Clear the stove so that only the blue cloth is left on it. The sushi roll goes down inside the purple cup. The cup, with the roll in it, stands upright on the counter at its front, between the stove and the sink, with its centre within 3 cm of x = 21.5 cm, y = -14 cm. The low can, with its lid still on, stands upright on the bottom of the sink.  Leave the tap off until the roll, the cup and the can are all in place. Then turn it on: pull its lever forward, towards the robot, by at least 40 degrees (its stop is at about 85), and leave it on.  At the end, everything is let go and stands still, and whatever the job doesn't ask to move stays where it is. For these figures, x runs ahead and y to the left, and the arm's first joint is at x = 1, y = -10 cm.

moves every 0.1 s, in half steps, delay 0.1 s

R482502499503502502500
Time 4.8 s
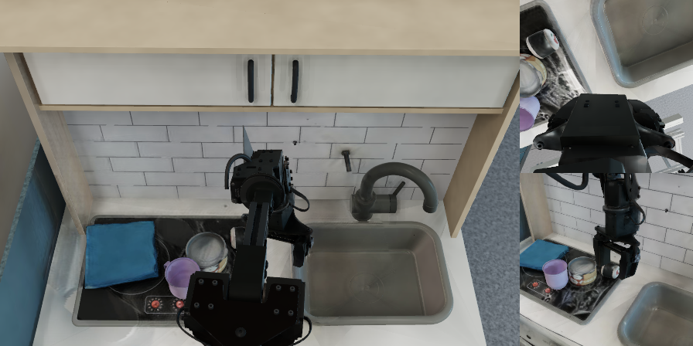C552 R506692364508598483407514534049

R464502495506506506500
R443504494511510509490
R424506490514512511490
R440502492511508509495
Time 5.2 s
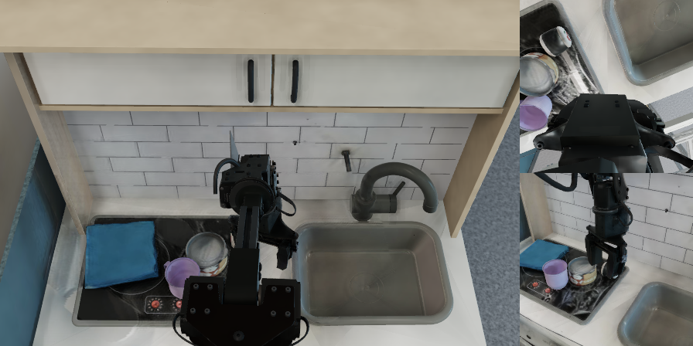C552 R497694364504599488409509540040

R438502491511506509492
R429504490514512511492
R430502489512508512500
R441502490510506511493
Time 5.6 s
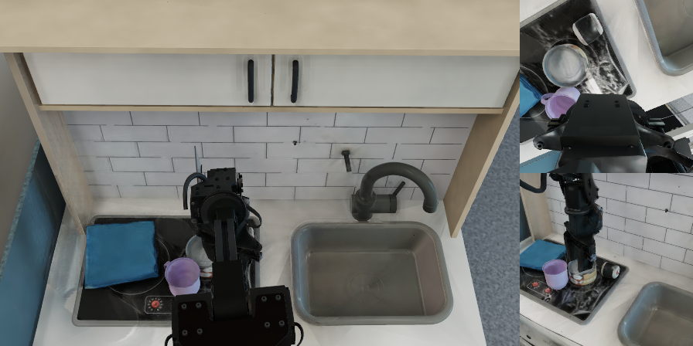C552 R485695363498600496411500545032

R450506491509508508493
R457506491508506507500
R463504492505504508500
R472502493505506508500
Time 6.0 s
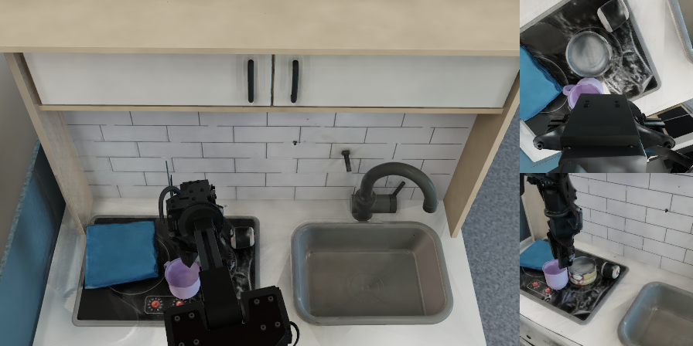C552 R477697363495600501412495548026

R483506493504504505500
R492510493
R496512495
R498512496
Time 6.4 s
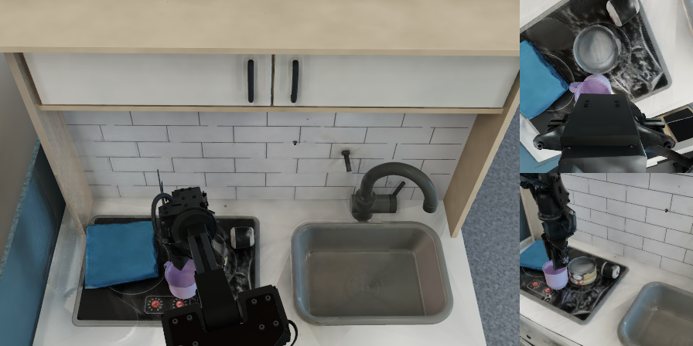C552 R475699362494600504412493548026

R496512495
R496514495
R496508495
R497504494
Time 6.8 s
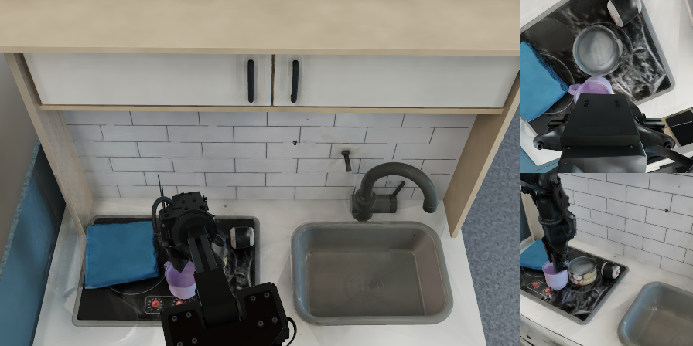C552 R475700362494600504412492548026

R498502496
R498500496
R499502495
R498502496
hold
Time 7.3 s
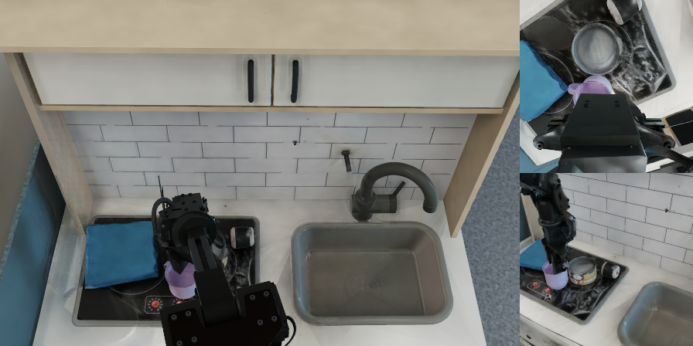C552 R475701362493600504413492548026

hold
hold
R501514498
R501530498
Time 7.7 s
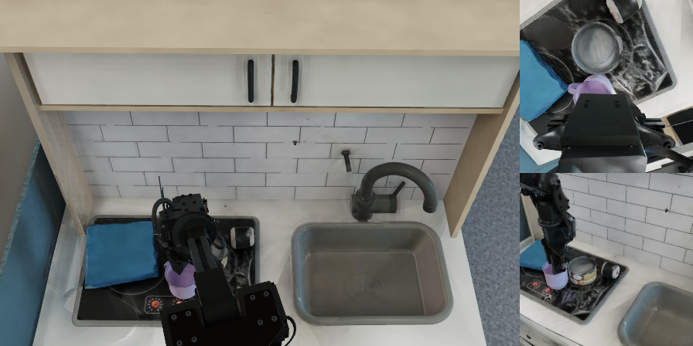C552 R475702362492600505413491549026

R504538498
R504540500
R503524499498500499474
R501510498498500499474
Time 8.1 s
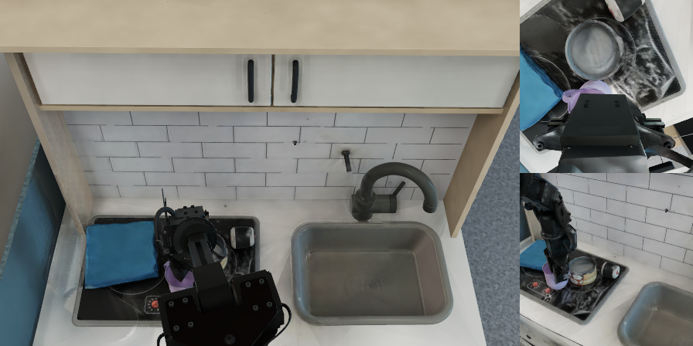C552 R475708362492600504414491550011

R501502498498498499489
R502502501498498499495
R502500501500498500495
R502500501500498500495
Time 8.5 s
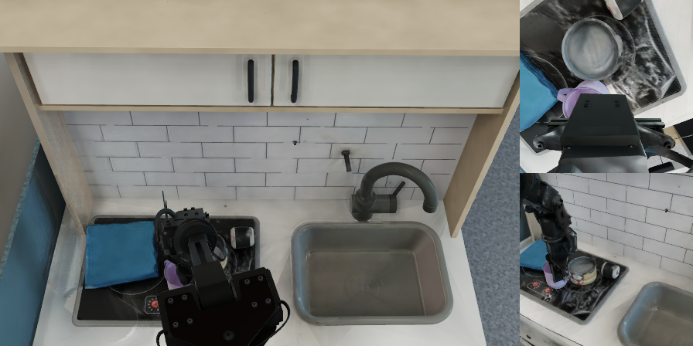C552 R475708362492600504414491550006

R500482500
R500462500
R501452498
R499444506
R500462507
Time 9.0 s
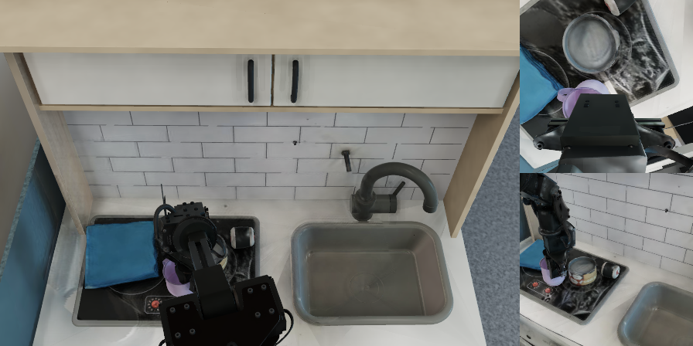C552 R475702361492600501414492550006

R500482507
R501492503
R501492503
R501492503
R501492503
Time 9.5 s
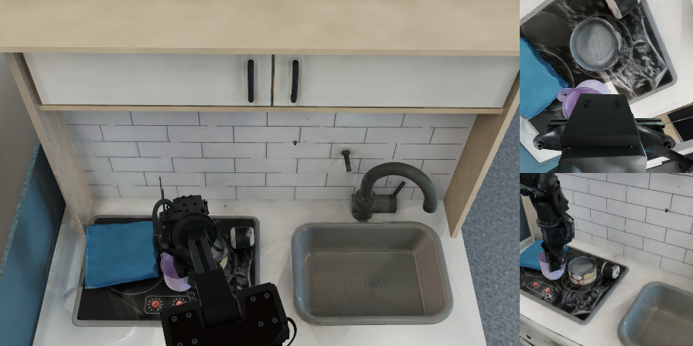C552 R475701361492600502414492550006

R501494503
R502496501
hold
hold
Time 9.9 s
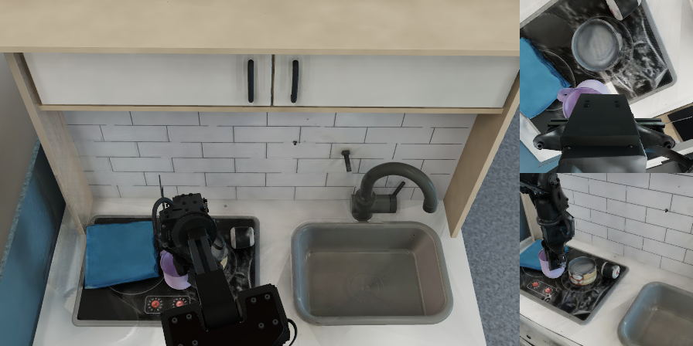C552 R475700361492600503413491549006

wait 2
R513486494498506499495
R527474486498514499495
R547474479502522501495
R562484469502526501495
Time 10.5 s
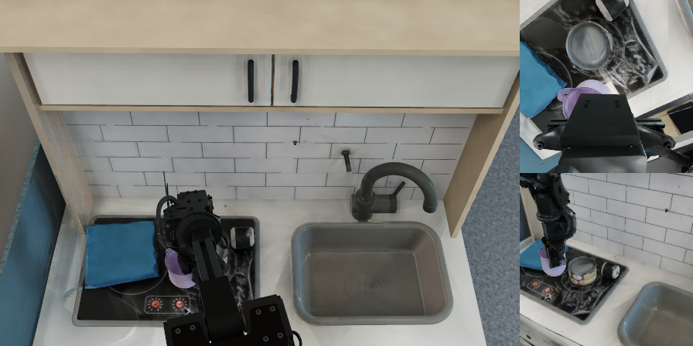C552 R479695360492600505417491555006

R563492468500526500495
R563498468500524500495
R565504464500526500495
R569506462497526501495
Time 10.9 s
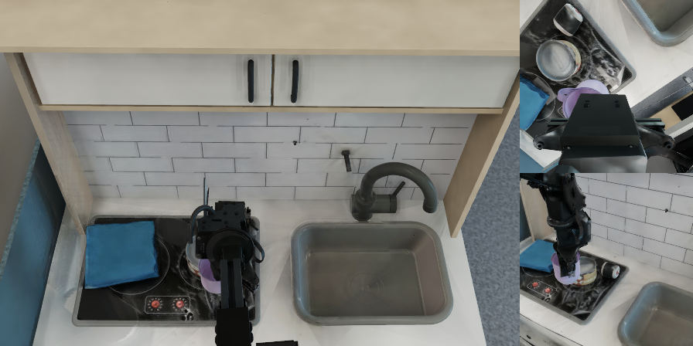C552 R492694354493600506429491570006

R565518464499526502495
R563532465500528500495
R555534470500524500495
R532522482502516501495
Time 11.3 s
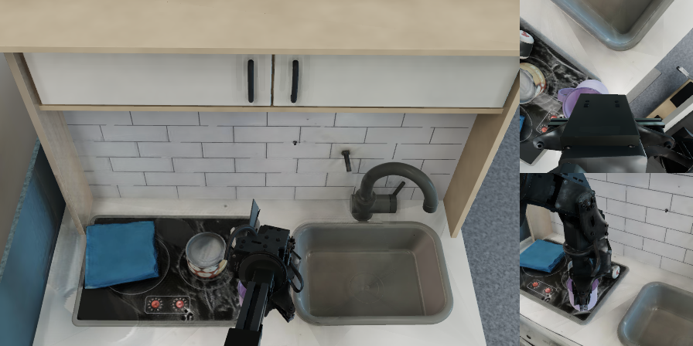C552 R504698347495600505441493580006

R519526488501512503495
R515534490501510503495
R513536489499510502495
R509532489499508502495
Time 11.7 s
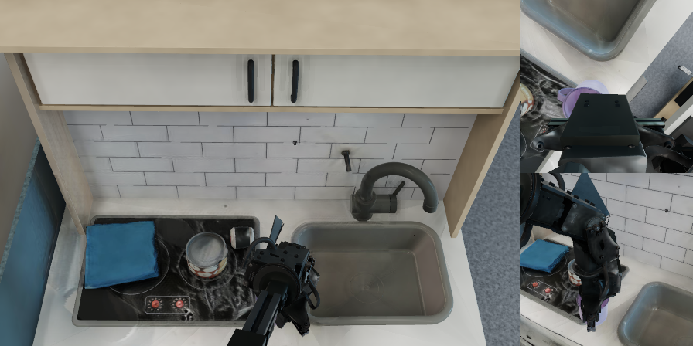C552 R508703345496600507447492584006

R505526491499506502495
R503520495
R500520496
R499520495
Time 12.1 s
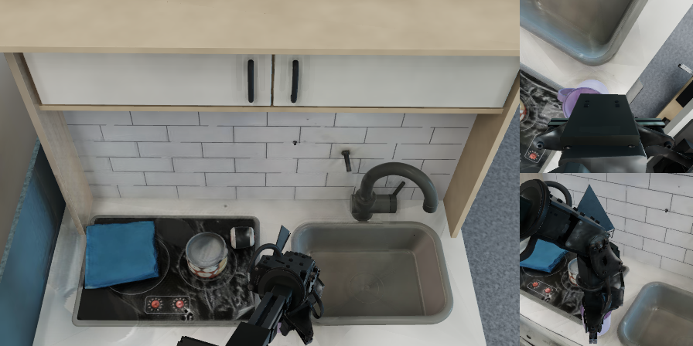C552 R509706345496600508449492585006

R499522495
R498522496
R498520496
R498514496498502503522
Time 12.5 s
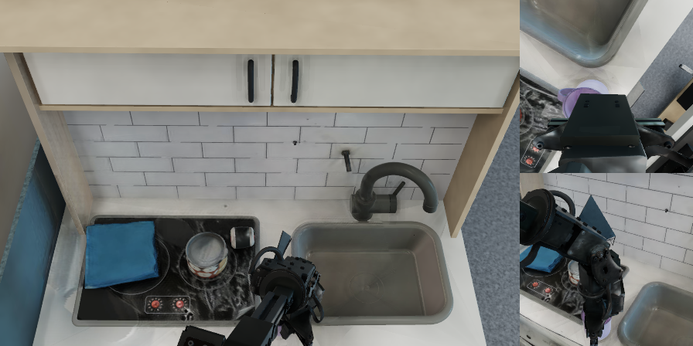C552 R509708345496600507449492586006

R498510496498502503522
R499508497499502502515
R499506497
R498506496
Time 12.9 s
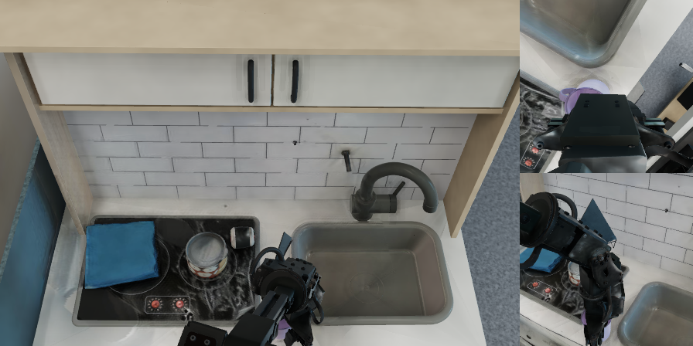C552 R509709345496600507449492586026

R498506496
R499506497
hold
hold
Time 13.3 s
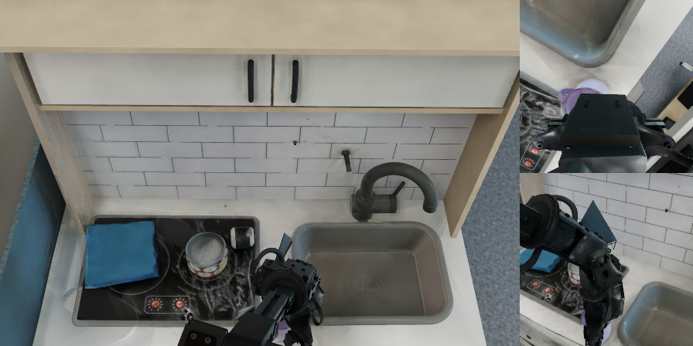C552 R509709344495600507450492586026

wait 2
R500480500
R500460500
R496450519499504506500
R494448541498508511500
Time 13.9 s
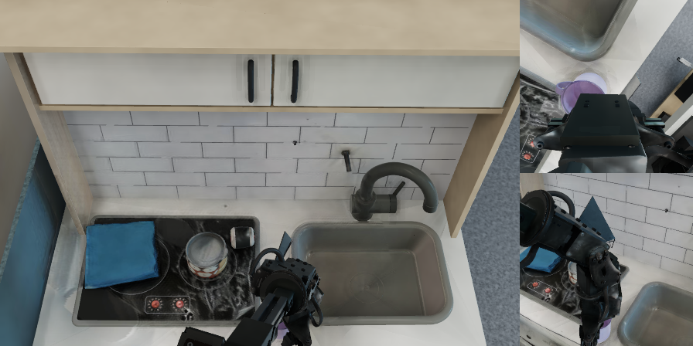C552 R508705344493600504450493586026

R490468557494516518507
R484488570489518522507
R489500542489510514500
R488502544490512517505
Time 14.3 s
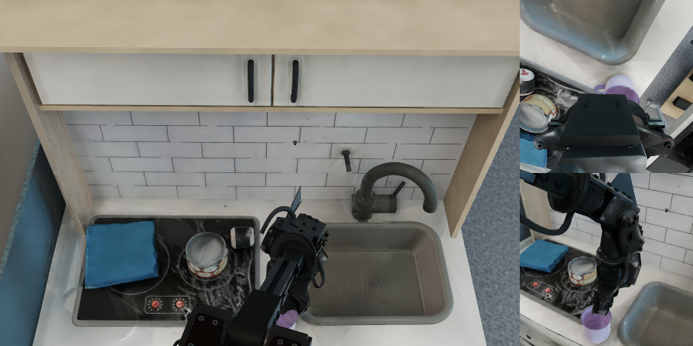C552 R507701355482598502460491591033

R480500560487518525505
R490502545491510515500
R487502541489510514500
R481498559487516522500
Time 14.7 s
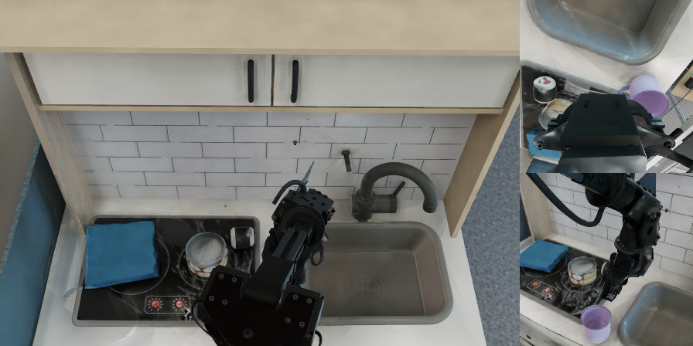C552 R505701364468595498471492595037

R487500546491510515500
R488504544491510515508
R481498556488514521508
R488500544491510515500
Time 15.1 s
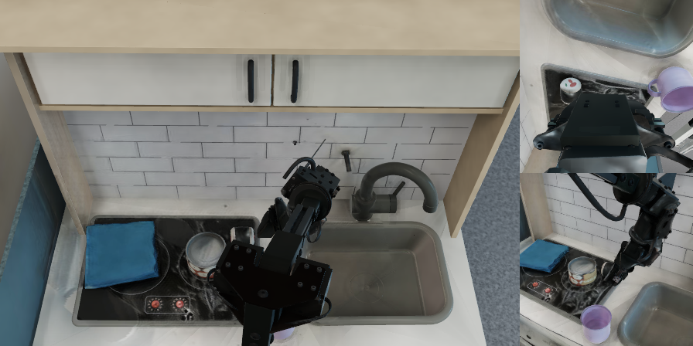C552 R503701376456590497482495598044

R489504535492508514505
R485500537492510514500
R488500537492508514500
R488502528491506511500
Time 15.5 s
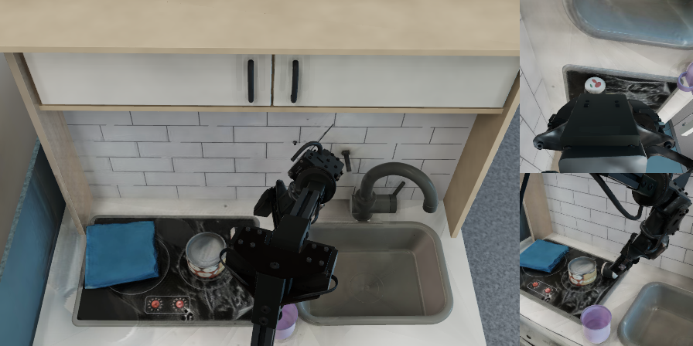C552 R501702383447585496489497599049

R490508517494502506500
R490512506
R489512503
R489510503
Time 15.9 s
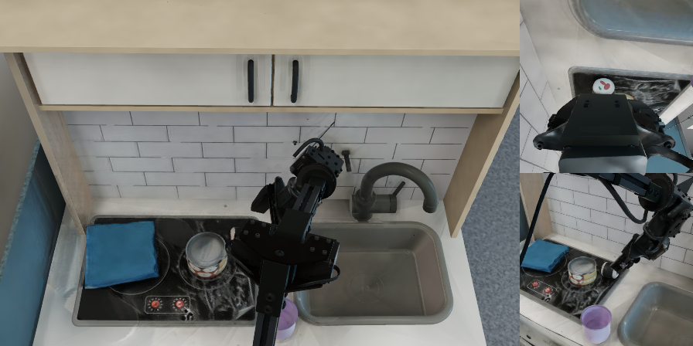C552 R500705384444583494490500599049

R489510503
R491512504
R492508502500500500500
R494502503
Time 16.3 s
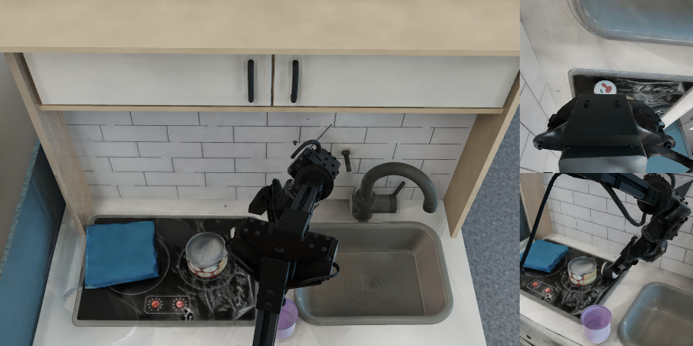C552 R500707385444583495491500600049

R495500501
R495500501
R495500501
hold
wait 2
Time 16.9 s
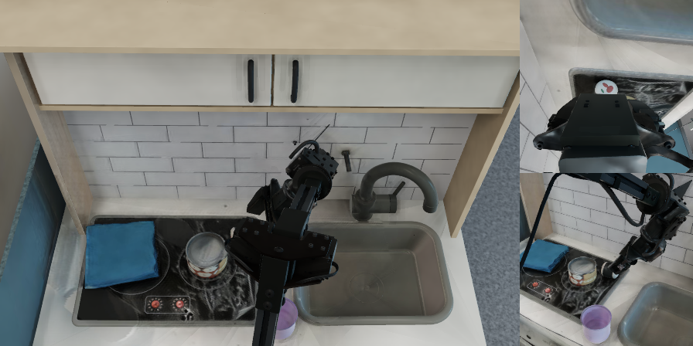C552 R499707385444583494490500599049

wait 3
R496512500
R494524499
R490532497
R491534495
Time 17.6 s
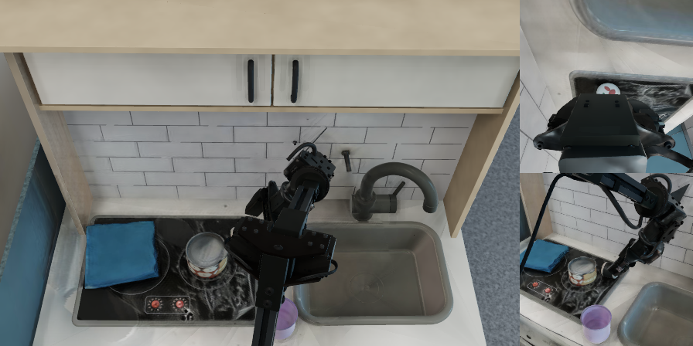C552 R498710386444583495491500600049

R490530497
R490528497
R493518496500498500460
R496508495499498502460
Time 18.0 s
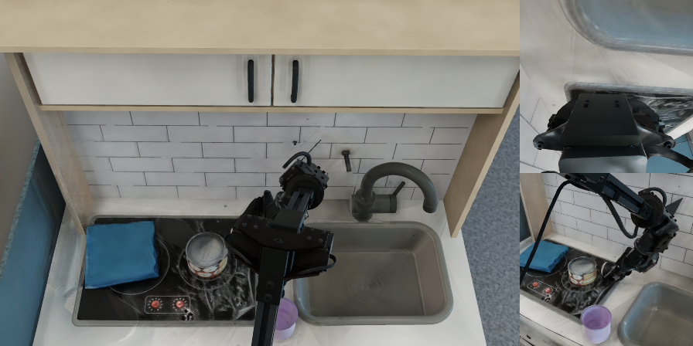C552 R496715385444583495491500600034

R501502498500500500466
R501500498500500500468
R499502497500498500468
R501502498500498500468
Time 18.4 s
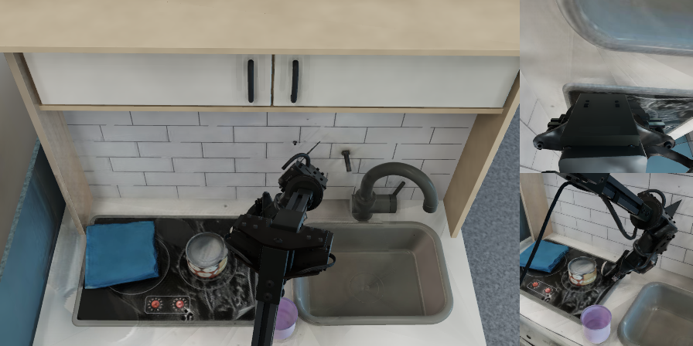C552 R496715385444583495491500600033

R501482498
R501464498
R500452500
R500442500
R502460501
R503480502
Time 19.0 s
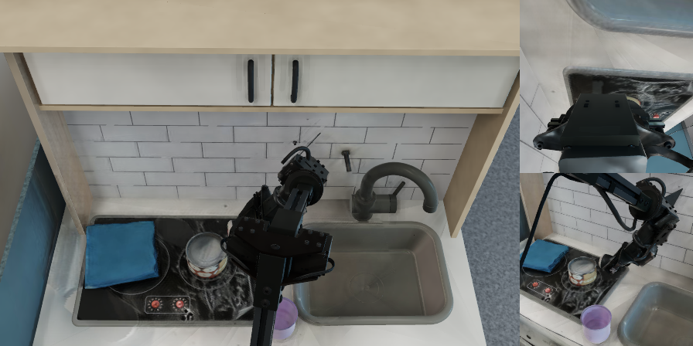C552 R495709385443582495490500600033

R503490502
R503490502
R503490502
R503490502
R502492501
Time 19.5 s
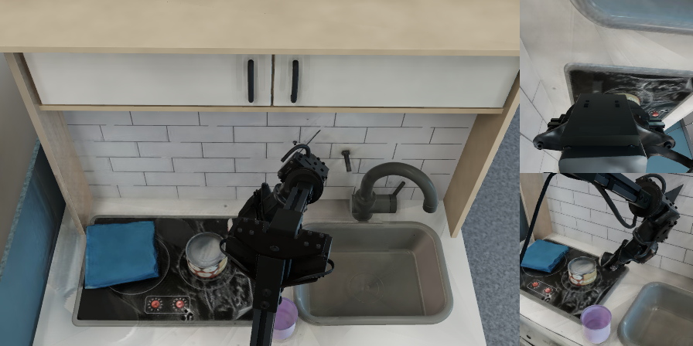C552 R495708385443582494490500600033

R502496501
hold
hold
hold
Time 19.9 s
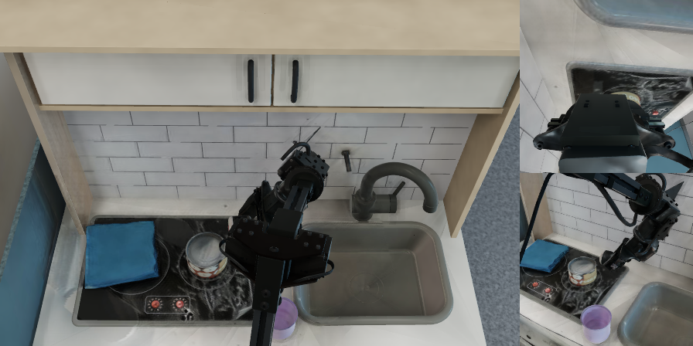C552 R496707385443582495490500600033

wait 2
R500498488493500496490
R503496476487502490490
R500492461480500483490
R498490445473500479490
R495490441474500478490
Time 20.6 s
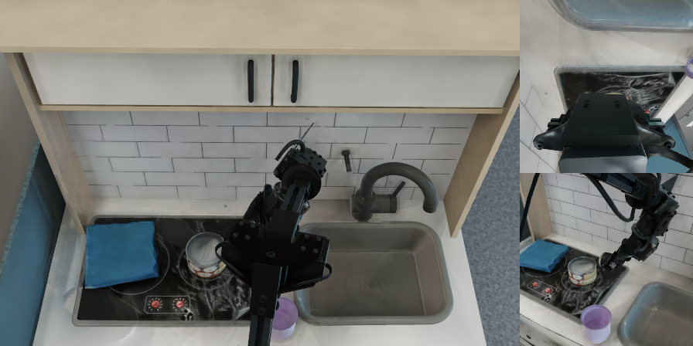C552 R497705379454587484493514599033

R497488442475500476490
R497488442476500474490
R499488443477500472490
R499488446480500472490
